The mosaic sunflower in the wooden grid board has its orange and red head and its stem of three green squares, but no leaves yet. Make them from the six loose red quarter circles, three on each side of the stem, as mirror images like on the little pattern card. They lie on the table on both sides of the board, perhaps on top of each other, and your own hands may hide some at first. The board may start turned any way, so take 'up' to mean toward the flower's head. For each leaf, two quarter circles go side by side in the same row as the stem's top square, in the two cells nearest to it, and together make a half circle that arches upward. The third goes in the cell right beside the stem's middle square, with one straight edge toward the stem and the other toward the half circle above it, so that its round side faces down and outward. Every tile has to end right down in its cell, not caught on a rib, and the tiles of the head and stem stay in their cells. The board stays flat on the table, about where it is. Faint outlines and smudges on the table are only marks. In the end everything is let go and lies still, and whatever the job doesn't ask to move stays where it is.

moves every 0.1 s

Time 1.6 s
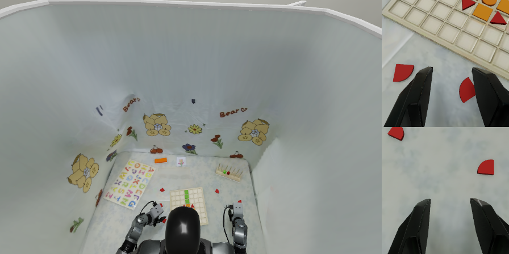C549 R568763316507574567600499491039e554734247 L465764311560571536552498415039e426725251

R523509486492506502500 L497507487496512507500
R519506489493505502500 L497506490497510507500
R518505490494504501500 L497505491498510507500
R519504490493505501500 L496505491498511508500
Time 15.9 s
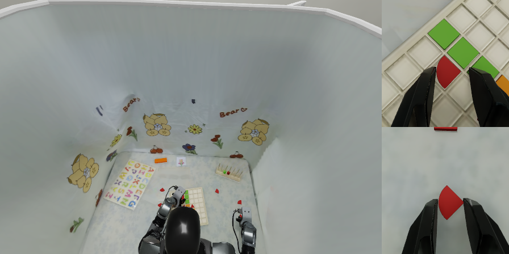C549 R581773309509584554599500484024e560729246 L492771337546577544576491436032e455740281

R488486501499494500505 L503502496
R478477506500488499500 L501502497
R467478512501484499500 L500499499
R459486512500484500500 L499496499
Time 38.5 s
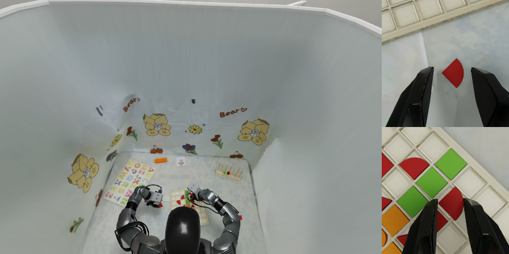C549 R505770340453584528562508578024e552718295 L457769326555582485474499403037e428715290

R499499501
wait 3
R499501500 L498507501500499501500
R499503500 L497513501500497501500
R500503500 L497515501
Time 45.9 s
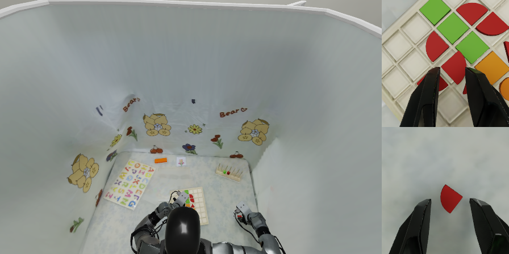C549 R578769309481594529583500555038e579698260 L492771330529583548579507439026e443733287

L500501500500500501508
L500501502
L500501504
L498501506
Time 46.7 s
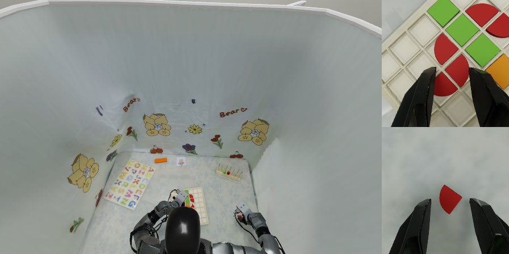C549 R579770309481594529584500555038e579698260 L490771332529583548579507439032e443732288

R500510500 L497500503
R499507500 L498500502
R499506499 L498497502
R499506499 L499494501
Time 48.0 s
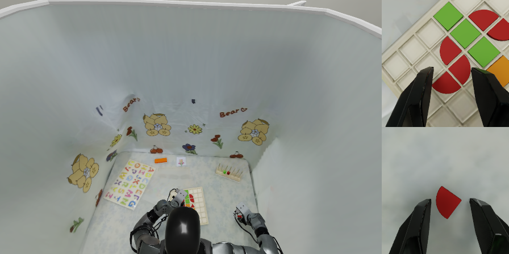C549 R579773309481594529583499555038e579701261 L489768333528583549579508440037e442732288

R499502498 L502499500
R498502498
R498502498
R499502498
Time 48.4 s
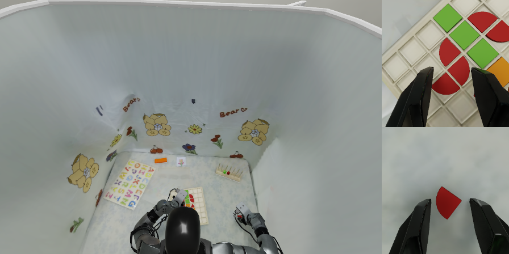C549 R579773309481594529583499555038e579701261 L489768333528582549579508440037e443732288

R498502498499501501481 L497498497501502498523
R497501497499501501481 L495495495503504496523
R497502497499501501489 L491495492505505494512
R497502497499500501495 L488496491507505494500
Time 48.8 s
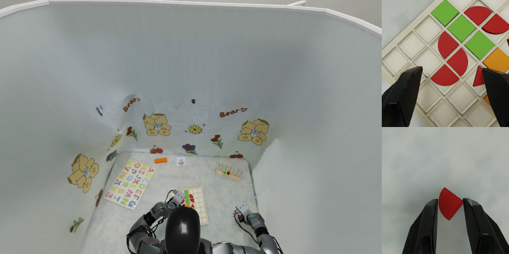C549 R579773310482594530583499555024e579701260 L487768330535580549577506437060e437730284

R498498497499501501495 L488495489508506493500
R498494497499501501495 L489492490508507493500
R492486499499494501505 L490491489507507493500
R487477505501486500500 L489491490507506493500
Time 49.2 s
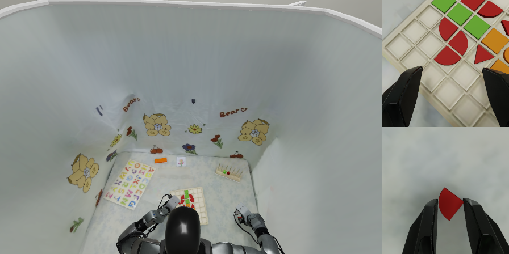C549 R578771308480594527581501558024e579699260 L482766325545573551573503432060e428726276

R477477512502480500500 L488491491508506493500
R470483514502478500500 L488491491508506493500
R468490514502477499500 L488490491508506493500
R470496510501478498500 L488490491508506492500
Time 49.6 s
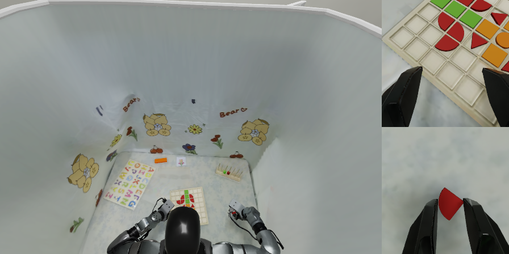C549 R569766312474593524566500575024e579697263 L478765321553566553570502428060e422721268

R470499509501478499500 L487490491508506493500
R470499509501477498500 L486491491508506493500
R471499509501477498500 L485491491507506493500
R470499510501477498500 L485492490507506493500
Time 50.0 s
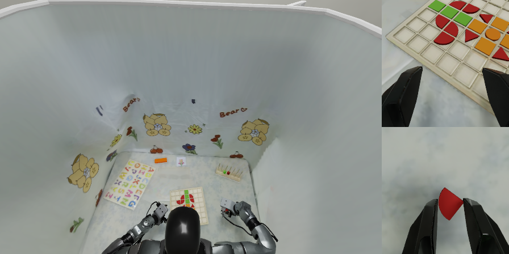C549 R556766317468593516541498591024e578702269 L473762316564555554565499424060e419715260

R471500510501478498500 L486492491507506494500
R471499510501477499500 L486493490506506494500
R471499510501477499500 L488495492505506495500
R473499511502478498500 L490497493504505496500
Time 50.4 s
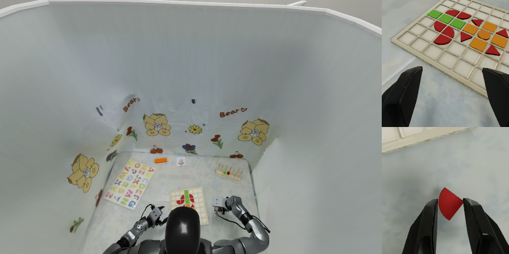C549 R544766320464593507514498599024e575706276 L469760314571546553560499420060e418712256

R472499511502478498500 L494500496503504498500
R473498512502478499500 L497502496
R472498512502477499500 L498503496
R473498512502478499500 L498503496
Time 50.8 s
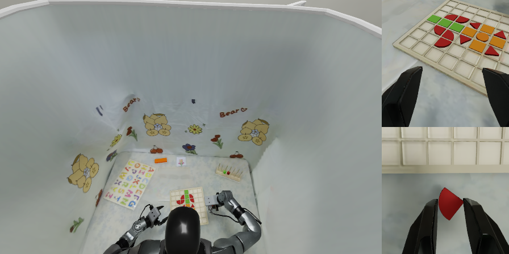C549 R533766324463593499487496599024e570710284 L469759314573543553559500419060e418712255

R472498512502478499500 L498504496
R472497513502478500500 L498504496
R473498514503477500500 L498503497
R475498513503479500500 L499502498
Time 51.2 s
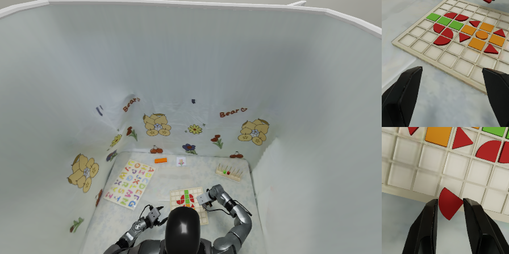C549 R522767328464593490461495592024e562712292 L468759313573543552558500419060e418712255

R484498510502485499500
R486498509502487499500
R486498509502487500500
R485498509502487501500
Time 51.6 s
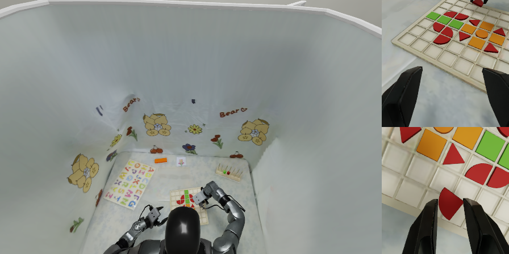C549 R517768330467593485446494584024e555712297 L468760313573544552558500419060e418712255

R490497508502491501500
R492497507502491501500
R492497507502490500500
R491497507502489501500
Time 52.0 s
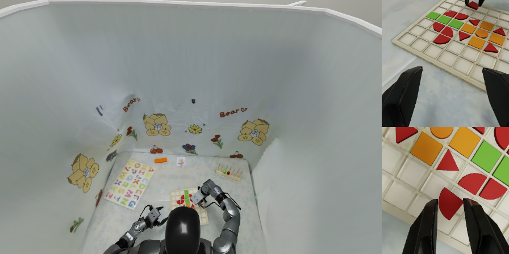C549 R514768331468593482439494579024e551713300 L468760313573544552558500419060e418712255

R494496506502492500500
R497498505502496500500e494492506
R498500504e496493505
R496501503
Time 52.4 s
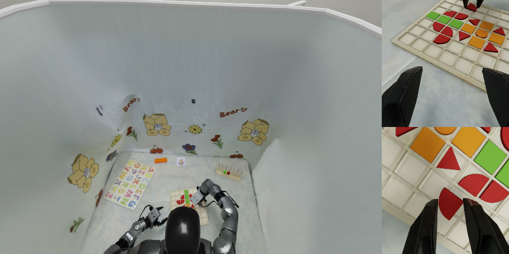C549 R514770331471594481433495574024e548711302 L468760313573544552558500419060e418712255

R496499504
R494495505
R495494505
R494493505502499503500
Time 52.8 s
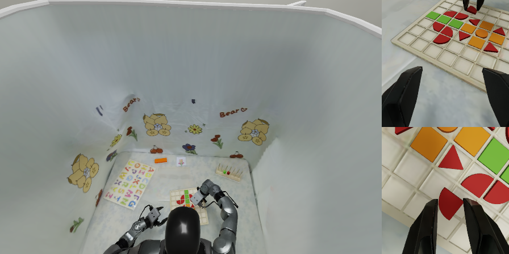C549 R515771331471594480434495575024e548712302 L468760313573544552558500419060e418712255

R494493504502499503500
R494493504
R496494503
R498496503
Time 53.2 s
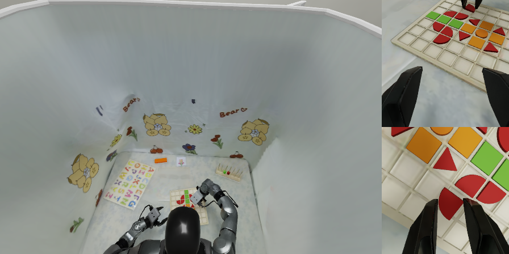C549 R513770332469593481433493574024e547711302 L468760313573544552558500419060e418712255

R499498501
hold
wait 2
R499502502500499500500
R499505503500498500500
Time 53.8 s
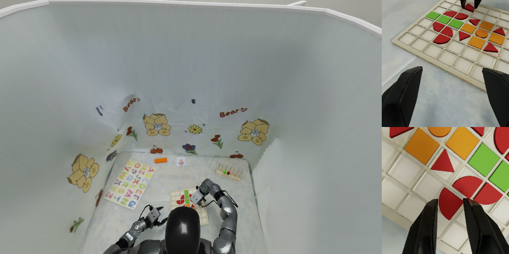C549 R513770332469593481433492574024e547711302 L468760313573544552558500419060e418712255

R501505503
R504505501
R504504500500499498514
R502503499500499498508
